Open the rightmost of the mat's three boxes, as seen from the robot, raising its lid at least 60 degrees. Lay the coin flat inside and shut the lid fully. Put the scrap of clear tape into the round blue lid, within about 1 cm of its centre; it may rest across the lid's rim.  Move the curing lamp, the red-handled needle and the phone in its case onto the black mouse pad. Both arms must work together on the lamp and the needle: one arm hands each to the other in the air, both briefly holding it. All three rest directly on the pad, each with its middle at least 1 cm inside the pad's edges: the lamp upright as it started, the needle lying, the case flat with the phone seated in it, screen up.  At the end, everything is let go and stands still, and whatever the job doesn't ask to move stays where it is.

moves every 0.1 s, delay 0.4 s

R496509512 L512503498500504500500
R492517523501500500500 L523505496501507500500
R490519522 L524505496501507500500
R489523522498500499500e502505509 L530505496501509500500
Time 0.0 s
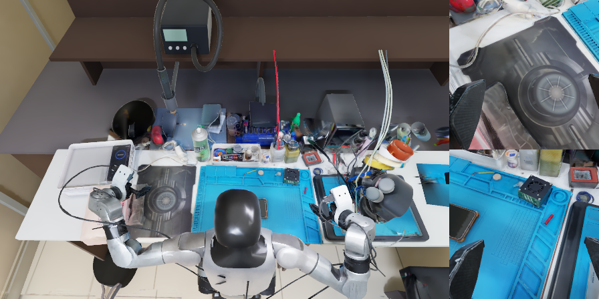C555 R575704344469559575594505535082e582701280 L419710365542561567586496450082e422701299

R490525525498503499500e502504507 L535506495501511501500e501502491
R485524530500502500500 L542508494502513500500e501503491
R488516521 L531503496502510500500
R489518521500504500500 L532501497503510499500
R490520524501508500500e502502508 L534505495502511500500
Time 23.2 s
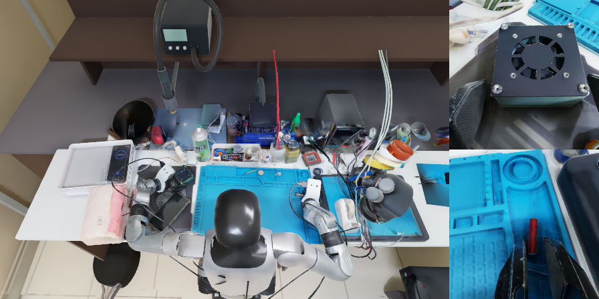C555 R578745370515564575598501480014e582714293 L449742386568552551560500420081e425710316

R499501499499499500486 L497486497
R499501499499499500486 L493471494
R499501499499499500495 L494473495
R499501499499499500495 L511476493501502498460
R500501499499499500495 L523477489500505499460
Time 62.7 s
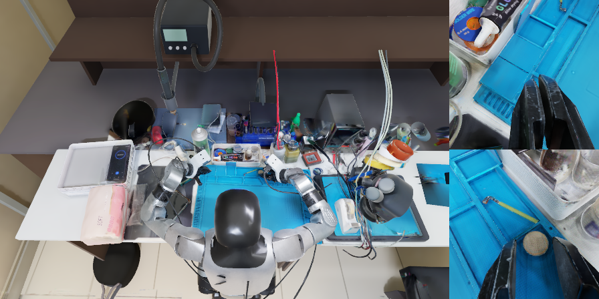C555 R533741392436560548561502579028e577711327 L480728386563569535549500413000e434709334

R502512499
R501511498
R501508498
R499506499
R498505499
R498505499
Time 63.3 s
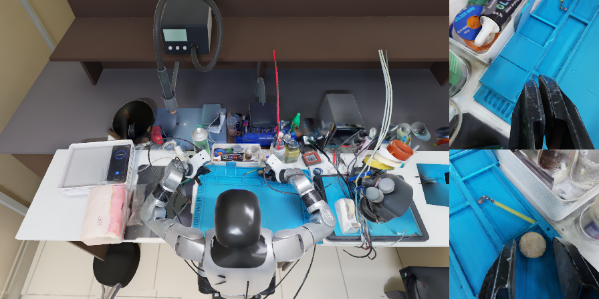C555 R533743393436559549561501579028e576712327 L480728386563569535549500413000e434709334

R499504499
R500504498
R500504498
R500504498499500499484
R500504498499500499484
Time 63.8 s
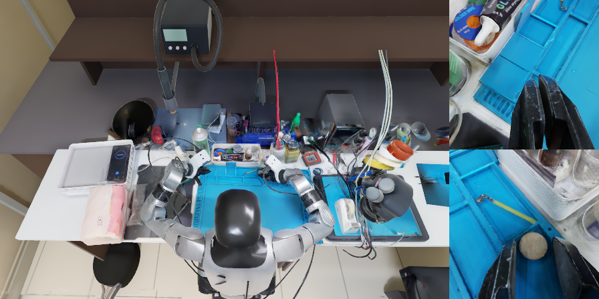C555 R532744394435559549561501579028e576713327 L480728386563569535549500413000e434709334

R500504498499500499491
R500504498
R500504498
R501503498
R501503498
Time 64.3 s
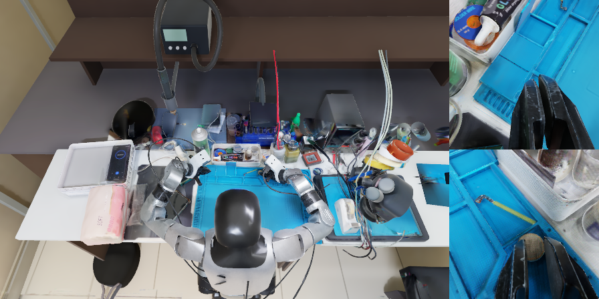C555 R532744394436559549561501579013e576712328 L480728386563569535549500413000e434709334

R496491497
R492478496499502500500
R478479496499507501500
R465480500502511502500
R465485500503510502500
R469488500502510502500
R472489502503510502500
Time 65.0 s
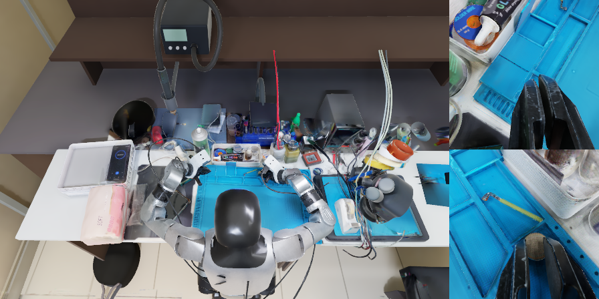C555 R531743392439563548562501578012e575712328 L480728386563569535549500413000e434709334

R473490502502509502500
R479491502503508501500e476515510
R488491502502505501500e484509506
R491491503503505501500
R493493503502505501500
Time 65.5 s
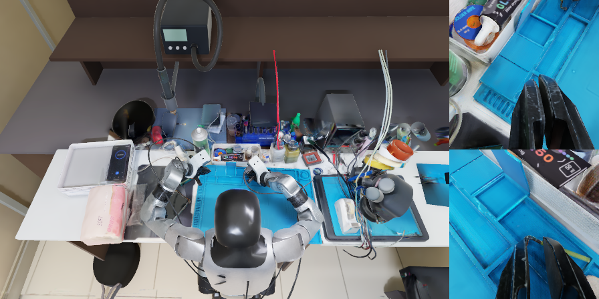C555 R516740391446562557573502568012e568718333 L480728386563569535549500413000e434709334

R487492502502503502500
R490492502502503502500
R490492502502503502500
R491492502502503502500
R491493502502502502500e497498504
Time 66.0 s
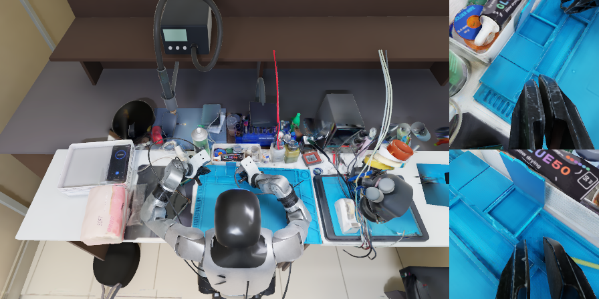C555 R510740390451562561578501562012e560723335 L480728386563569535549500413000e434709334

R491493502502502502500e498497504
R491494501
R492494500
R494494501
R495494501
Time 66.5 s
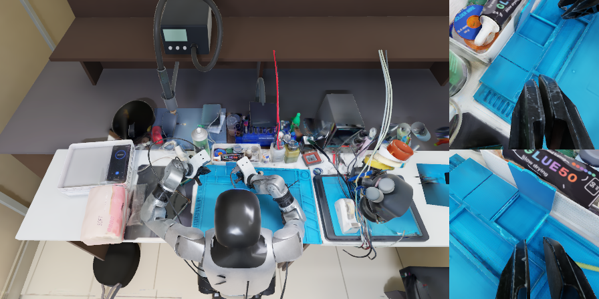C555 R508739390454562564581500558012e557724336 L480728386563569535549500413000e434709334

R495494502
R495494502
R497496501
R498498500
R499498500
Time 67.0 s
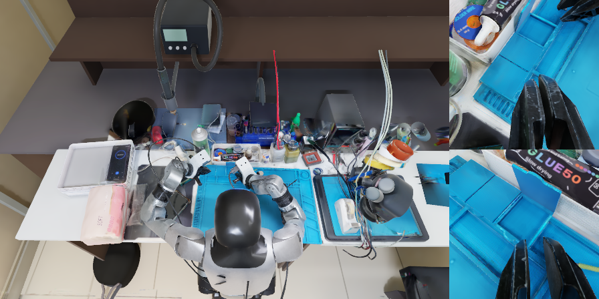C555 R507739390455562564582500558012e556724336 L480728386563569535549500413000e434709334

hold
hold
hold
hold
R515501501500495500513
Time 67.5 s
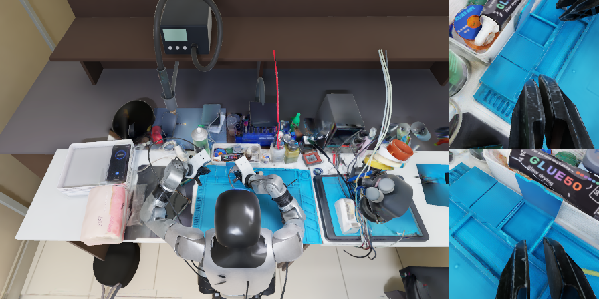C555 R506738391454561564581501558012e557723336 L480728386563569535549500413000e434709334

R529503502500491500513
R528503502501492500507
R525504500500491501500
R528503501500489501500
R535505503500491499500
R529505503500492500500
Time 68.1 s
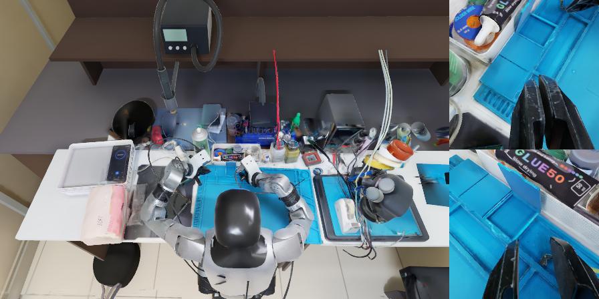C555 R512738391450561561578501563024e563720335 L480728386563569535549500413000e434709334

R518503502500495500500
R516502502501497500500
R517503502500497500500
R519503503500497499500
R517503503
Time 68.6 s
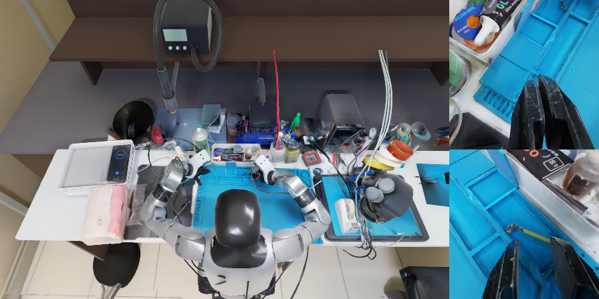C555 R523740391441560553568502574024e573714330 L480728386563569535549500413000e434709334

R515502502500498499500
R514501502
R514502502500499499500
R513502502
R513503502500500499500
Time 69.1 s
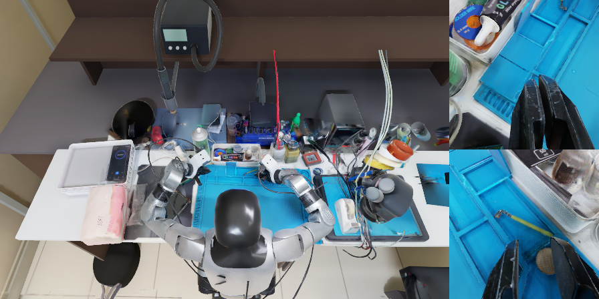C555 R528740392437560549563502578024e576712328 L480728386563569535549500413000e434709334

R511502502
R510502501
R508502501
R507502501
R506501502
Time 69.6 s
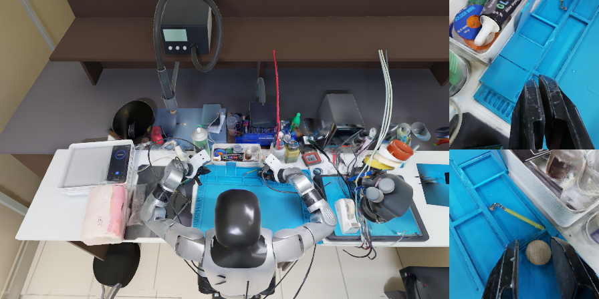C555 R531740392435560547560502580024e576711327 L480728386563569535549500413000e434709334

R506501501
R505501501
R504500501
R502499501
hold
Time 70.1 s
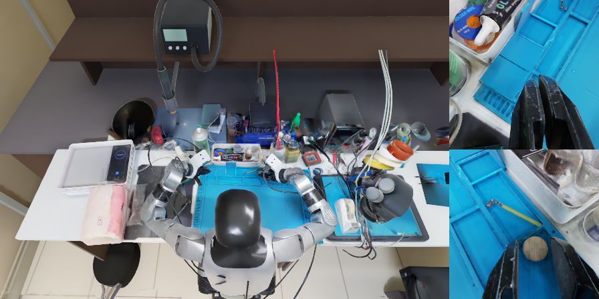C555 R532741392436560547560502580024e577711327 L480728386563569535549500413000e434709334

hold
hold
hold
R499501500501491500500
R498503500501483500500
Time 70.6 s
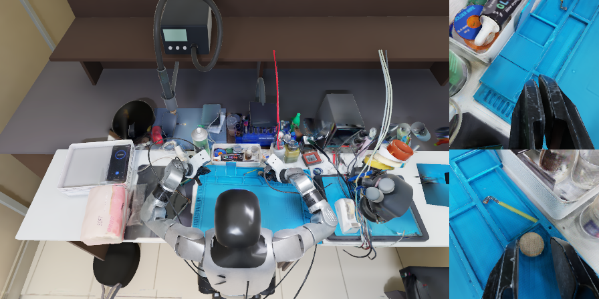C555 R533741392436560548561502579024e577711327 L480728386563569535549500413000e434709334

R498506500500478499500
R497508498499477498500
R499509498499483498500
R500511498499490499500
R500510498499494499500
R498507499500495500500
R498504500500497500500
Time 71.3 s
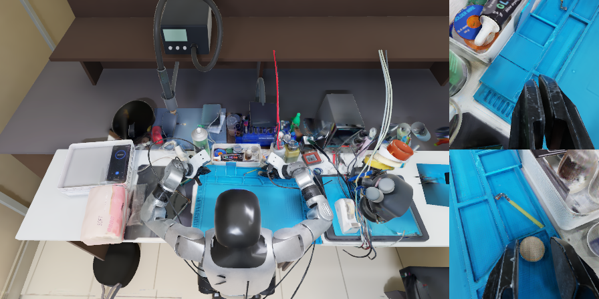C555 R532741392426559531539501592024e574710331 L480728386563569535549500413000e434709334

R498503500
R498501500
R498501499
R498501499
R497501499
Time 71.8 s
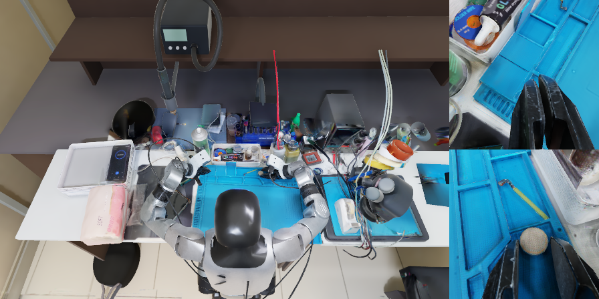C555 R533745392424560526532500595024e572711333 L480728386563569535549500413000e434709334

R498501499
hold
hold
hold
R498501500
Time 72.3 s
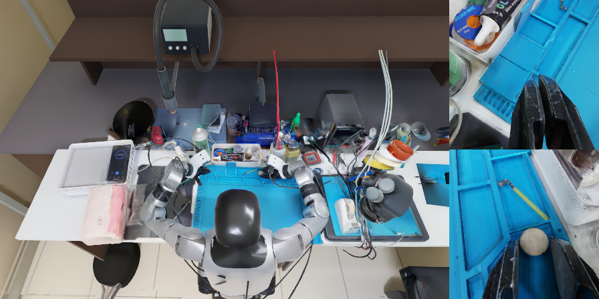C555 R532745392424560525532500595024e572711334 L480728386563569535549500413000e434709334

R498501501
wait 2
R501501500500500500487
R501501500500500500487
R501501500500500500490
R501501500500500499490
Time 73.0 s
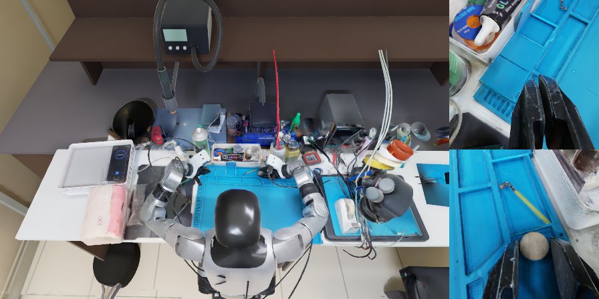C555 R531745392424560525531501595024e571711334 L480728386563569535549500413000e434709334

R501501500500500499490
hold
hold
hold
hold
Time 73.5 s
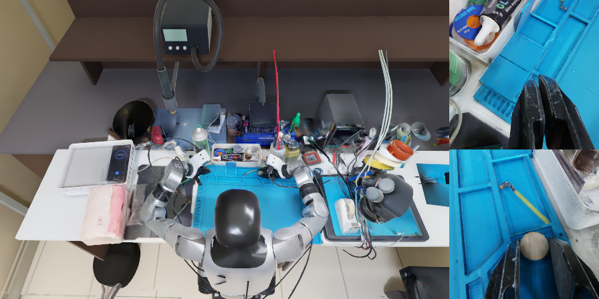C555 R532745392424560525531500595022e571711334 L480728386563569535549500413000e434709334

R494487499500504500490
R487474497500508500490
R474475497500514502490
R467483499501519503490
R465491499501522503490
R465492499501522502490
R479492500501514502490
R483493501501513501490
R485494503502515501490
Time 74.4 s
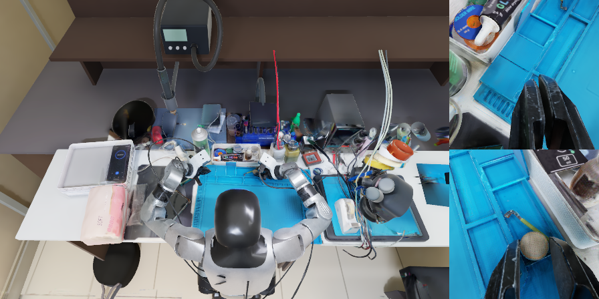C555 R524740391431562538549501587022e573710332 L480728386563569535549500413000e434709334

R480494500502514502490
R490494501502509501490
R492494501501508501490
R492495502501508501490e483512503
R488494500501507502490
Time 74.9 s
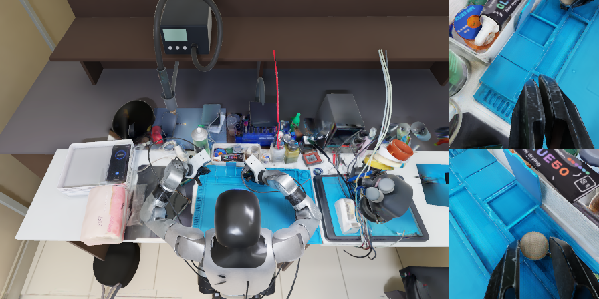C555 R513739391442562553568501573022e566717335 L480728386563569535549500413000e434709334

R494495502502507501490
R495496501502506501490
R493496501501505502490
R492496500501505502490
R493497500501504502490e496500502
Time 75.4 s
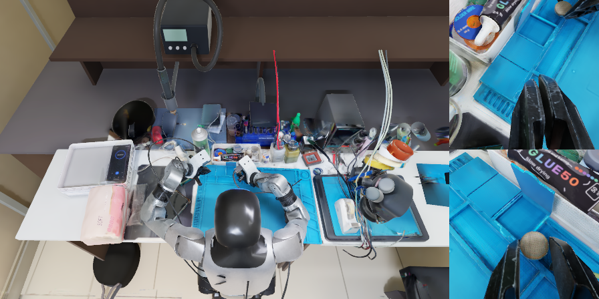C555 R508739391449562560576501565022e559722336 L480728386563569535549500413000e434709334

R496497500501503501490e501498501
R496498500
R494496500
R495496500
R495496500
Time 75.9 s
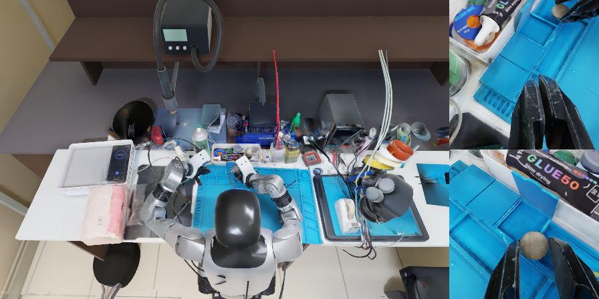C555 R507739391454561564581500558022e554725336 L480728386563569535549500413000e434709334

R495496500
R496496500
R498497500
R499498500
hold
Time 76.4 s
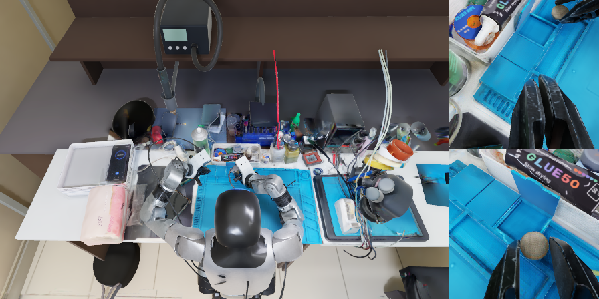C555 R506739391455561565582500558022e555724336 L480728386563569535549500413000e434709334

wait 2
R491506508
R482512517
R485519517
R494522511
R499515505
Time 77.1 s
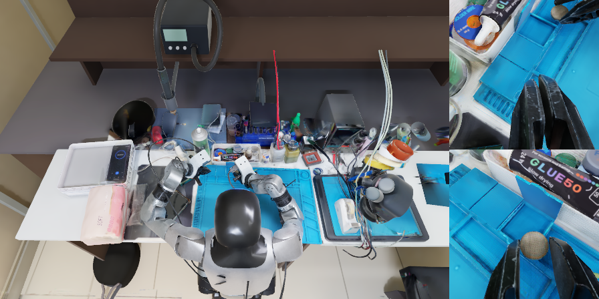C555 R505738391453560565581501558022e554724337 L480728386563569535549500413000e434709334

R500508502
R501504500500500500514
R501503500500500500506
R501503500
R502503500
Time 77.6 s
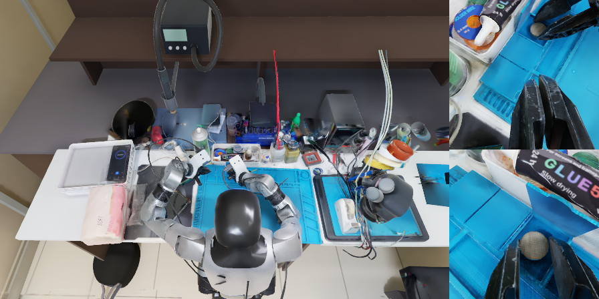C555 R500743395453560565581501558022e552724338 L480728386563569535549500413000e434709334

R501502500
hold
hold
R507488494500499500540
R513476489500498501540
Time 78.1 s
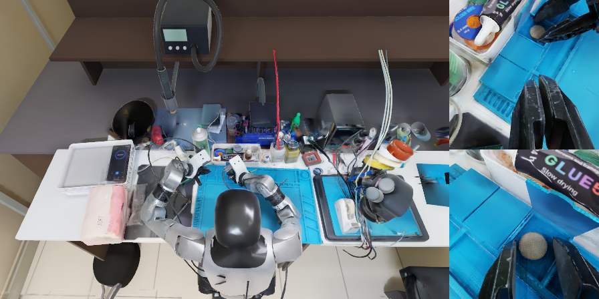C555 R500744395453560565581501558028e552724338 L480728386563569535549500413000e434709334

R519474480501495502539
R525479476501494502520
R527483474502493502508
R524483473502492503500 L508499505
R525483473502492503500 L516498511
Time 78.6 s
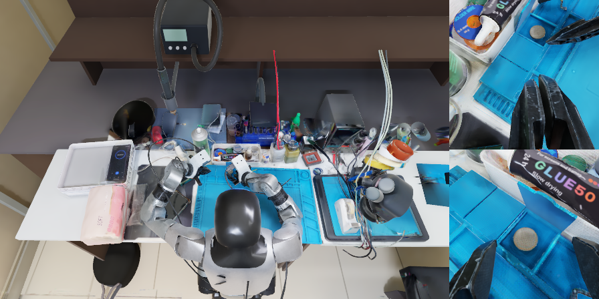C555 R503740394453560565581500559067e555723337 L480728386563569535549500413000e434709334

R525483474502492503500 L520500514500498500500
R522484477502493503500e531485474 L523502518499496501500
R519484481502494503500e526485474 L528502521499496501500
R516485484502495503500 L528501522499497502500
R509490490502497503500 L527504523499496502500
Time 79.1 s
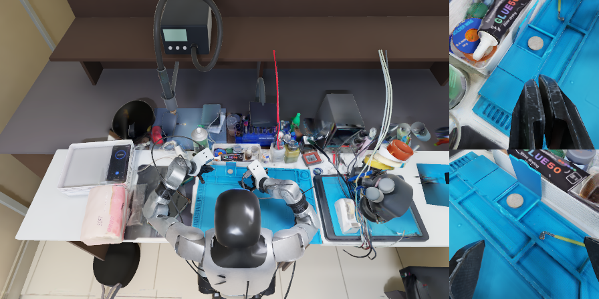C555 R517734383446558561575500566081e568721329 L485727388564568535548500412000e437709338

R504493497 L528505524499496502500
R502496501 L522505519500497501500
R503498502 L509512504
R504499502 L501519491
R504499502 L501522482
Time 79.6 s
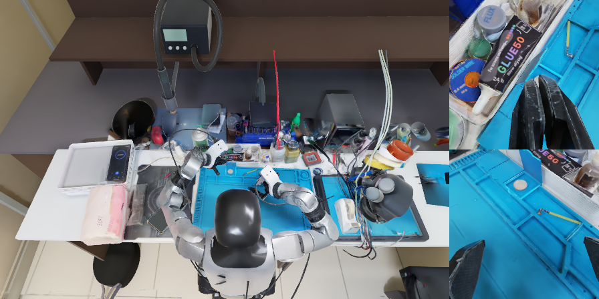C555 R524729375440555557569501572081e578716320 L498727397563569536551499414000e448709346

R503500502 L501521479
R502500501 L502519482
L503519485
L503516492
L504513495e495506494
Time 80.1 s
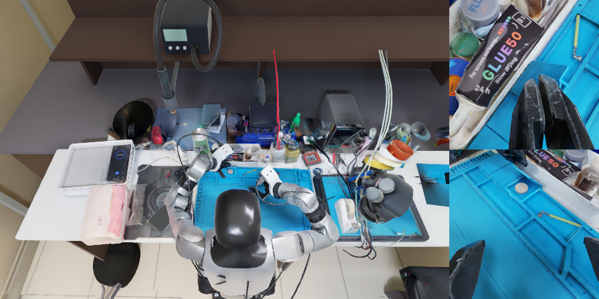C555 R524729375439554558569501572081e578716319 L501735396560570538554499416000e451714346

L504506498e496501497
L504505496
L495493493498503500540
L485481490498505501540
L488481492499504500540
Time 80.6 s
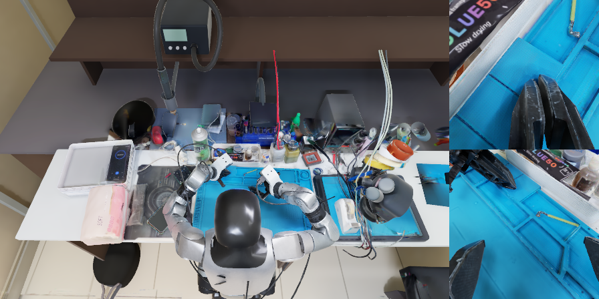C555 R525729375439554558570501572081e578716319 L501743392561569540554501416000e449720341

L486481492500507499540
L480484491500509499537
L476483493501509500522
L484486493501509499507
L487489494500507499500
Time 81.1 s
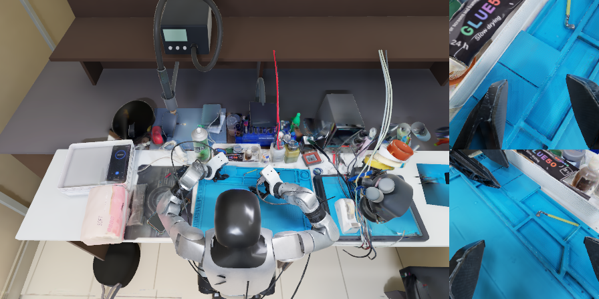C555 R525729375440554558570501572081e578716319 L496738390562570536551500414053e444716340

L489491496501506499500
L490493497500505499500
L492494498500504499500
L493496498
L494496499501502500500
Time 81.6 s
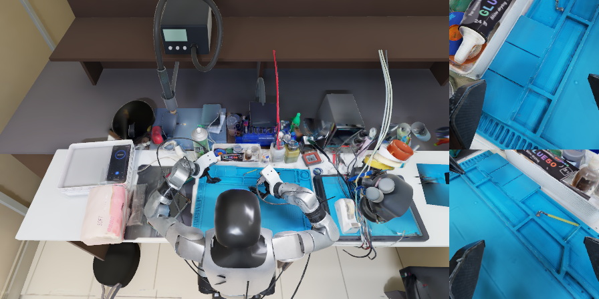C555 R525729375440554558570501572081e578716319 L486732387565570530542500409081e436710337

L494496499
L493496500501502500500
L493497499
L495498500
L498499500
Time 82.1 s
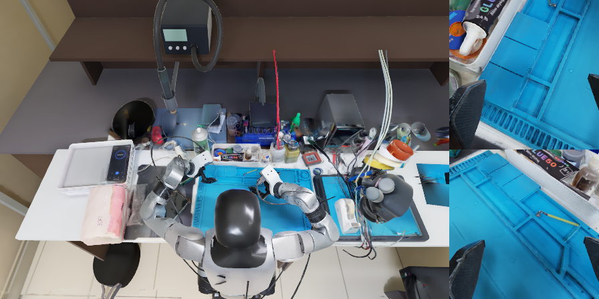C555 R525729375440554558570501572081e578716319 L482730386567569527538499407081e434708335

hold
hold
hold
hold
hold
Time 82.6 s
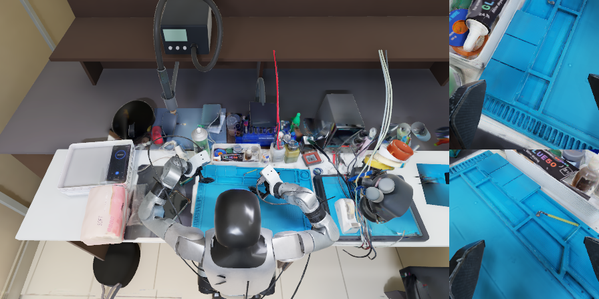C555 R525729375440554558570501572081e578716319 L481729385567569526536500407081e433707334

hold
hold
hold
hold
hold
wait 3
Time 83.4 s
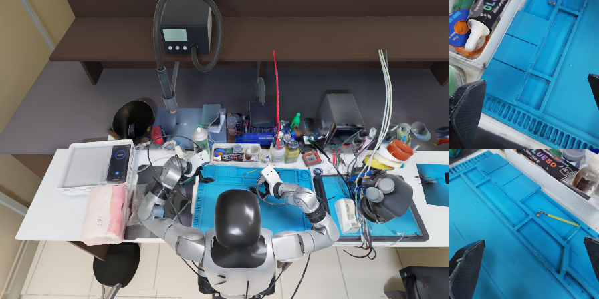C555 R525729375440554558570501572081e578716319 L481729385567569526536500407081e433707334

done
